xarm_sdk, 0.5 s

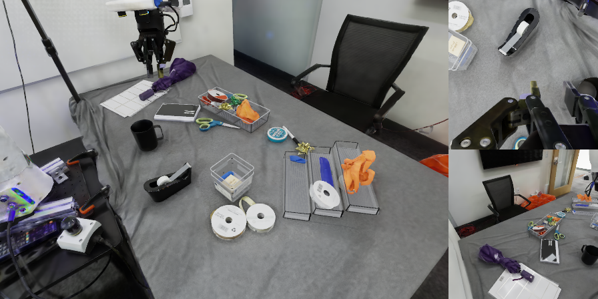R 463 -52 326, -28 -32 -91, -62 78 -8, 32. Camera 266 -730 624, 39 63 -68, 82 -57 -5
arm.set_servo_cartesian([462.8, -51.6, 326.2, -174.7, -24.2, -144.0])
arm.set_gripper_position(309)

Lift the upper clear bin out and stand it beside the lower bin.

arm.set_servo_cartesian([498.7, -101.3, 283.5, -172.5, -33.4, -128.9])
arm.set_gripper_position(308)
